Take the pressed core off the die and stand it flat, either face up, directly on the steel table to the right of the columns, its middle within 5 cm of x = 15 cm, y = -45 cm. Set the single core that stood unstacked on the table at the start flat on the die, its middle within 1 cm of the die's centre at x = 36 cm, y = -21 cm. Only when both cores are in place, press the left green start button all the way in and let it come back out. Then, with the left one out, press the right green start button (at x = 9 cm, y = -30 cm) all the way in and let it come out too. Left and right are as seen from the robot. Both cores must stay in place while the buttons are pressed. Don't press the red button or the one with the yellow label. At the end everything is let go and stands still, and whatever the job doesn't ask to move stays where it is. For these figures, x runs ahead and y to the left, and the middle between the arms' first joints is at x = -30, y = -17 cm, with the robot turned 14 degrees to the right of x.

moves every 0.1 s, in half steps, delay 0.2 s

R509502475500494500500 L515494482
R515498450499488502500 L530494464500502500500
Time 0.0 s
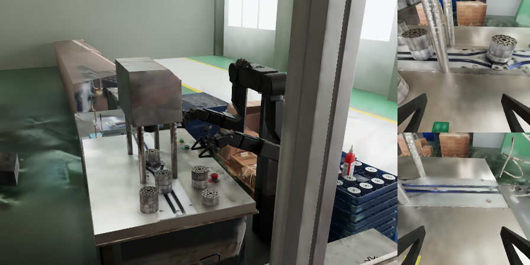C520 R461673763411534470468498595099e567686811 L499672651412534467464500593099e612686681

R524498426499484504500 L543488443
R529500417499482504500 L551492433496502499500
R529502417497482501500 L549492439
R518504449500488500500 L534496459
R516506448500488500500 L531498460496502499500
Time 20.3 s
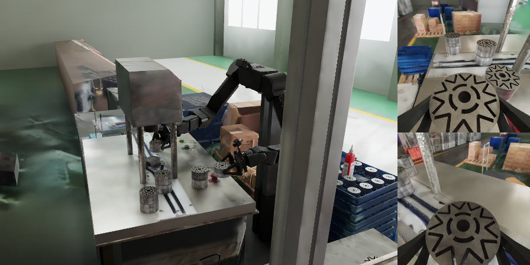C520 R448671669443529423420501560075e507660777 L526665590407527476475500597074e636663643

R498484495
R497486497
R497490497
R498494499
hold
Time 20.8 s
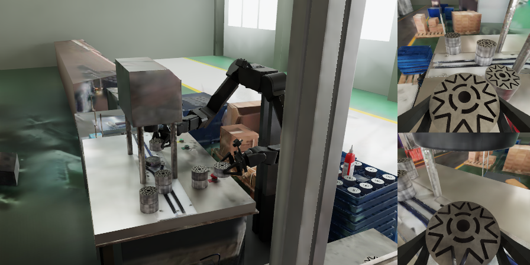C520 R448669669443527423420500560075e506660777 L526665590407527476475500597074e636663643

hold
hold
R512504513 L508500524
R523502525 L515498548
R534506542 L517498572
R539526552 L511494578499502502490
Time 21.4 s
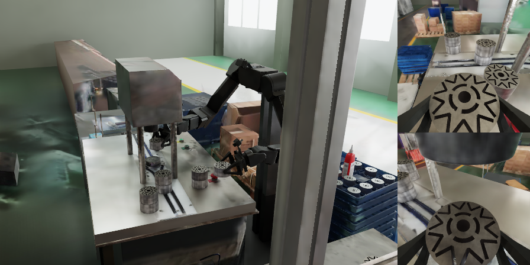C520 R449666668443526422419500559075e507660778 L527666593407527476475500597074e637663644

R542536555 L509488575
R541534557503500497490 L501486575
R541524557 L493490574497502501490
R546520555 L485494579
R533520539 L488498559
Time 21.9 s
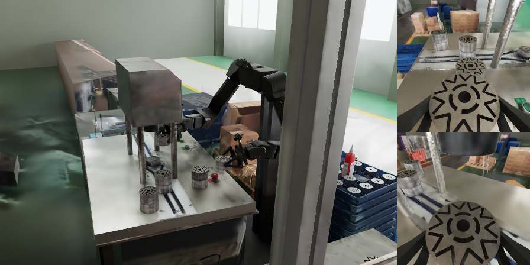C520 R457666678443526422419501559075e510665787 L529665610407527477476500597074e641669656

R530524542503498499490 L480500557
R528526552 L471502558
R537528564 L461498573501504503490
R524532551506500496490 L466490560502506505490
R518532551506500496490 L463488551
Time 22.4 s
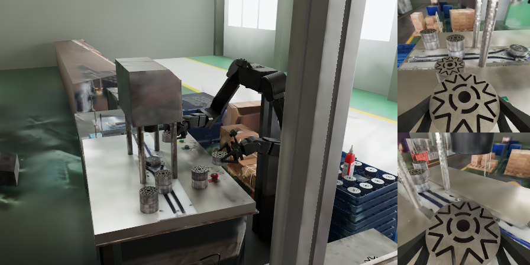C520 R464665687445524420418501557075e514668796 L525666624407529476476501597074e639674663

R519524555 L455492543
R522524569e538514566 L441492564
R517532555 L454492558501506504490
R508536556504500495490 L457492550501506504490
R507530558 L451494542
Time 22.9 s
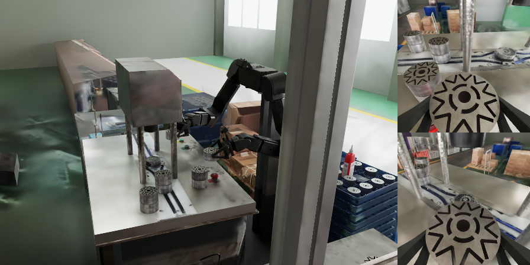C520 R468666698445525420418499557075e518670808 L516666636406528478477500597074e630679669

R506530572 L435492558
R502534560504502495490 L450496552503504503490
R499538557505502493490 L454502547
R497534556502500494490 L449506541
R492534569 L434500555
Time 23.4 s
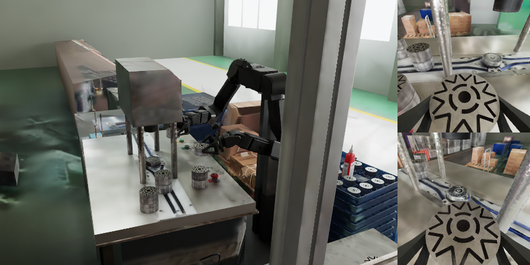C520 R468668708446525419417499555075e521668819 L505665646406526479479500598074e620684674

R489536560506502496490 L447498555503506503490
R486538559506502496490 L447502547
R484536556504500495490 L442506539
R476546568506502494490 L426502546
R474552563509506493490 L442496551504506501490
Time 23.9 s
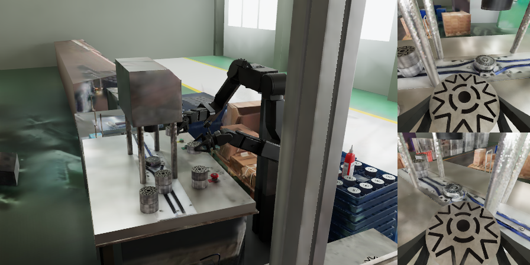C520 R466667717449522417415500552075e522665828 L495666654406527478478502597074e610686678

R469556563509508493490 L440500544504506501490
R473552558507504492490 L434506532
R473550565507502492490 L418504535
R471548558508506494490e517494529 L437498541
R465546562508508494490e518494528 L436498537
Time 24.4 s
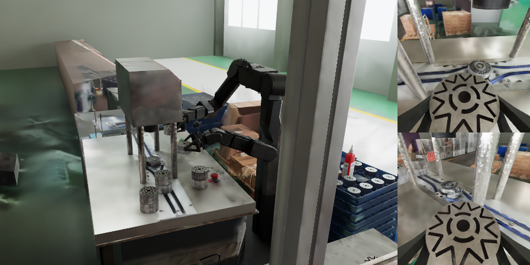C520 R462669725451522416413500550075e522661834 L482667659406527478477501597074e598686681

R468546561505506493490 L430502524e441488488
R475550559506504494490 L422502521e434484483
R468552565509508493490 L423496526497506501490
R467548565509508493490 L434500519
R473542558507506492490 L442504509
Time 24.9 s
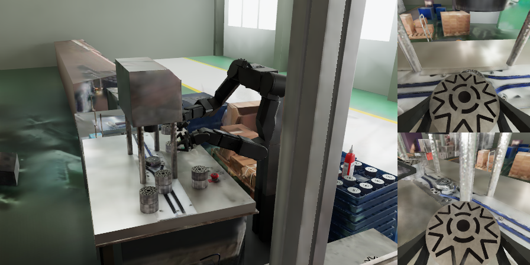C520 R458671732452522415413499549075e522659838 L467668664406527480479499598074e585685681

R480536544506506494490 L461498516
R478530543504508495490 L464492519e469488487
R479528541504506495490 L464490517e468486482
R480530546506506496490 L461488516497506501490
R477532547506508496490 L468486508
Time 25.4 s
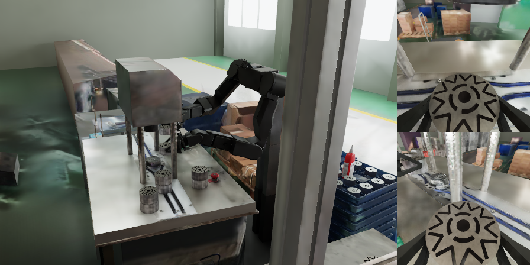C520 R455674737452523415413500549075e522657841 L459671664406528479478498597074e578682679

R479528541506506496490 L475490506
R482528538506506496490 L475490506
R480526539504506495490 L474488508
R479526541504506495490 L472486507e474486482
R477526541506508496490 L473484510e477486481
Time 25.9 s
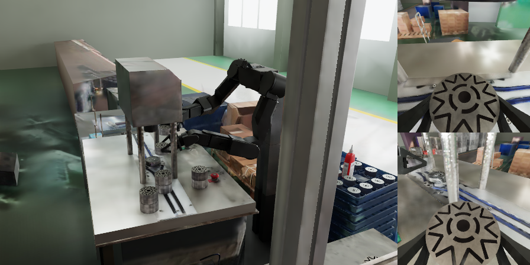C520 R454675740453524415413500548075e522656842 L455671664406528480479499598074e574681677

R478522537506508496490 L480484510493502502490
R482518532505506498490 L486486510
R483518530505506498490 L487486512
R482518532505508498490 L487484512
R482518532505508498490 L490484511
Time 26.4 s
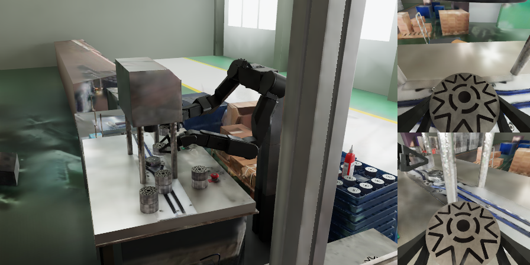C520 R453676741453524415412500548075e522655843 L452671663406528480479499598074e572679674

R486516527503506497490 L490486509
R495514515 L494490504
R502510505 L497496503
R506508502
R506508500
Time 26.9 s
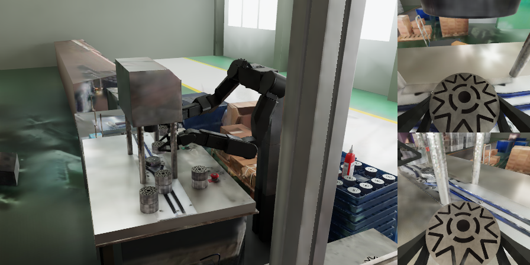C520 R450677745451526417414500551075e522654844 L451669664406527480479500598074e571679674

R504506499
hold
hold
hold
R503508499 L489504500
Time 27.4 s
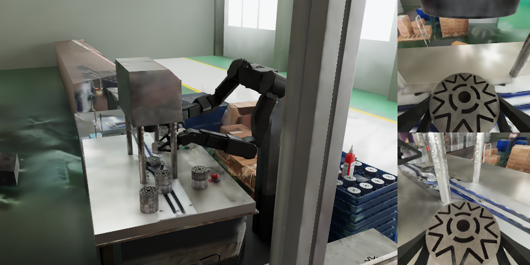C520 R451678745451526417414500551075e523655844 L451669664406527480479500598074e571678674

R500516500 L481508500
R499526502 L473514499
R499536502 L468518499
R505536498 L470522500
R509536493 L473524499
R510534491 L483526500e489490488
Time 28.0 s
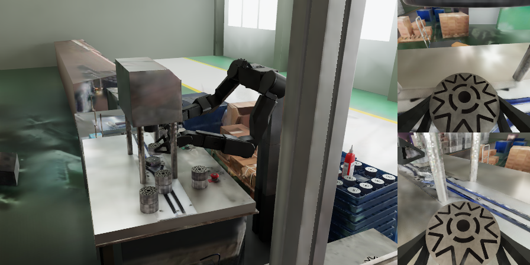C520 R449680746449525417415501552075e523655844 L446671663406526479479501598074e567677674

R510534491 L489528502e494494487
R507526492 L497520501
R510524491 L501518492
R510522491 L502514488
R510522489 L504516489
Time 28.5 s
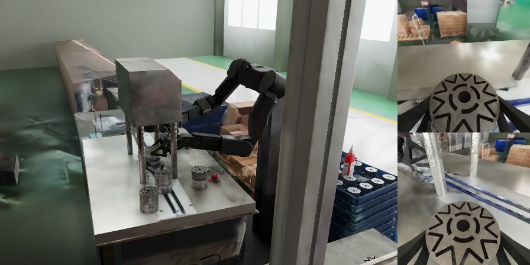C520 R449685747449526418415501553075e523656843 L442676665405526481480500598074e564675673

R510524491 L504518489
R510524491 L505518491
R510522491 L505518491
R510520491 L505518491
R510522489 L505518491e507498486
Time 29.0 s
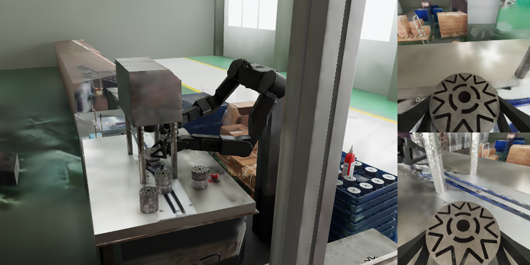C520 R449687747449525418415501553075e523656843 L442678665405526481480500598074e564675673

R510520489 L507516492e507498486
R512516489 L507512492
R512512489 L508512490
R510510489 L508512490
R510510491 L506512489
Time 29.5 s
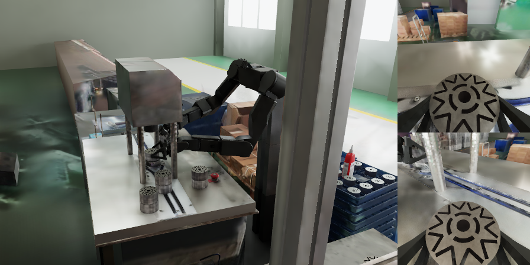C520 R449688747449526418415501553075e524657842 L442679665405525481480500598074e564675672

R510510491 L506512489
R508508490 L507512492
R505504493 L505512498
R503504497 L504510499
R503504499 L504510501
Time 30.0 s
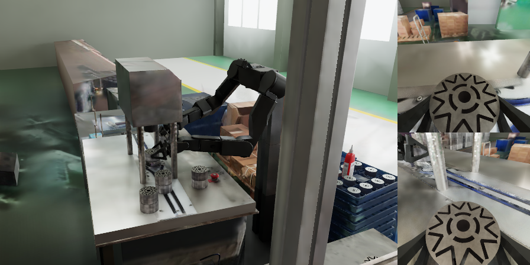C520 R450689746450526417415501552075e524657842 L442679664405525480480500598074e564675671

R503504499 L504510501
R503504499503498499526 L504510501501500498526
R503504499503498499526 L504510499501500498526
R500502500500500500524 L504510501501500498524
R501514504503502499506 L504520499501500496506
R504520506 L504520499
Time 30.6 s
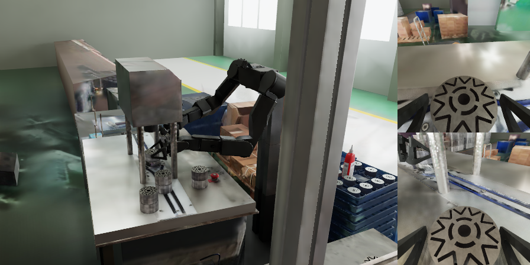C520 R450687745451524416414500551097e523657842 L442678664405524480480500598096e564675671

R504520506 L503514499
R504516506 L503512499
R510492514506500496500 L524506504
R517468525508500494500 L545500510
R526438528506500494500 L567488515
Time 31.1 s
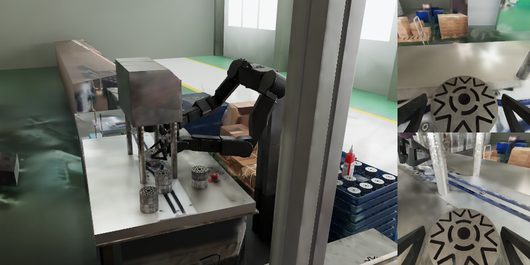C520 R450687745450526417414500551099e523656842 L442679664405525480480500598098e566675671

R525424537508500496500 L569474516
R528422529507500498500 L565464514
R542446500508500494500 L568466511499502502500
R559470472510502491500 L573474509501502498500
R570480453508500488500 L576474506503502499500
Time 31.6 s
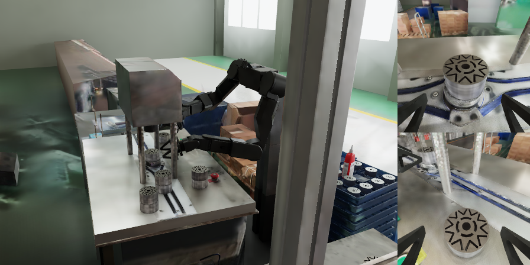C520 R455677750451537421415500553099e525652849 L457679666406528481480499598098e578681672

R575490437506498489500 L574482501505502493500
R575500433506498489500e510546459 L571486491506502489500
R571508436506500489500e512550453 L571486485507502487500
R551504457501498492500 L546486489503502492500
R549506458503498492500 L544488490503502492500
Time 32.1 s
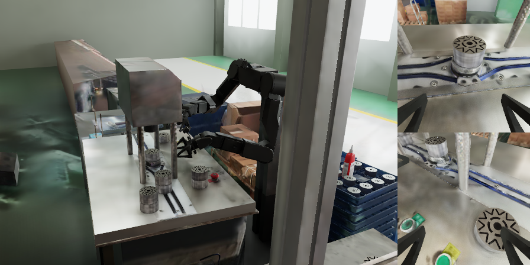C520 R467675740452550428418503557099e526657844 L475678666409538484481497598098e592683670

R548512460508504490500 L552496491507502486500
R565508436506500489500 L568498482505502485500
R551498450500496494500 L545494486503502492500
R542498460502498494500 L543492487501500492500
R541506462507504492500 L549496492505502485500
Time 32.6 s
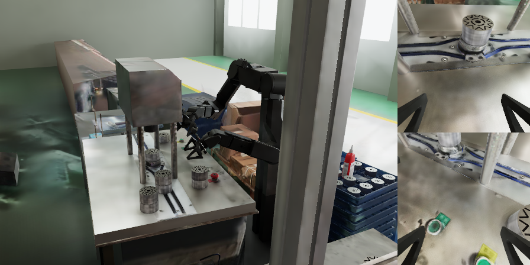C520 R479678729455558432419506558099e527665833 L488680663415551488483494598098e602683666

R553502447503500491500 L553496487505502487500
R554498443503498492500 L551496482502500488500
R539498461506502496500 L546498489504502489500
R535498461502500494500e509524450 L541496491503502492500
R527492465501500496500e509520457 L533496490500500494500
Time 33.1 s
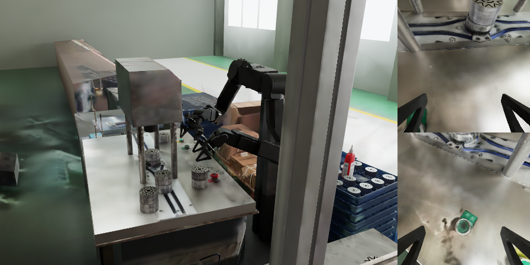C520 R490682720458567439422507562099e528672821 L500681660423563493483491598098e610681662

R519496475 L527494497500500494500
R517500481501500496500 L520494497501500496500
R515502486 L518494496501500498500
R510502489501502498500 L517496495501500498500
R510504491 L513496498501500498500
